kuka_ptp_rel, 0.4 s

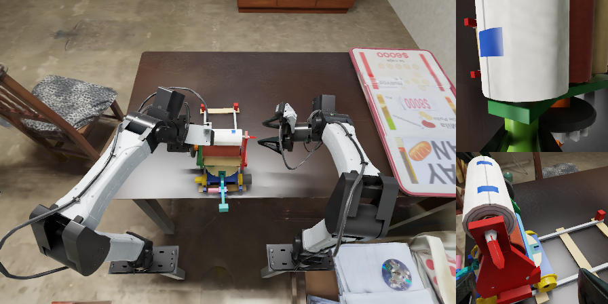R joints -7 90 70 -49 -68 -67, 336 -134 230, 24 90 -35, 96 -27 -2, 73. L joints -23 80 77 -53 5 72, 324 95 232, 48 -30 -82, -86 3 -51, 20. Camera -98 -2 843, 51 -2 -86, -2 -100 2

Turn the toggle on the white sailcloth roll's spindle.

R: PTP_REL {A1 0.00, A2 -0.32, A3 -0.44, A4 0.67, A5 0.01, A6 0.79}
R: GRIP(74.3)
L: GRIP(0.0)
